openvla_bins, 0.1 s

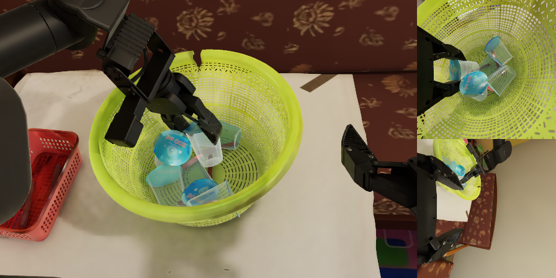R 224 -30 523, -12 -55 82, 98 -21 1, 108. L -11 -5 814, 45 53 72, -81 -10 58, 56. Camera 698, -12 -62 -77

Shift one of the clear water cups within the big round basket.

128 128 128 128 128 128 255 128 127 128 128 128 128 35
